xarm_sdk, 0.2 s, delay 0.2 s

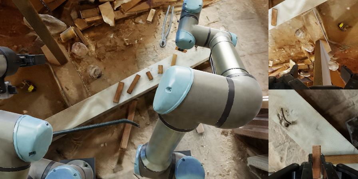R 600 -326 170, -3 -13 -99, -93 38 -2, 17. L 381 293 512, 50 0 -87, -1 100 0, 87. Camera 75 -1 1067, 32 -6 -95, -7 -100 4
right.set_servo_cartesian([600.1, -326.0, 169.8, -178.6, -7.3, -112.3])
right.set_gripper_position(161)
left.set_servo_cartesian([380.9, 293.4, 512.4, -179.9, 29.7, -179.5])
left.set_gripper_position(846)

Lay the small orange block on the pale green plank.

right.set_servo_cartesian([577.9, -370.7, 126.0, -178.7, -6.5, -112.2])
right.set_gripper_position(0)
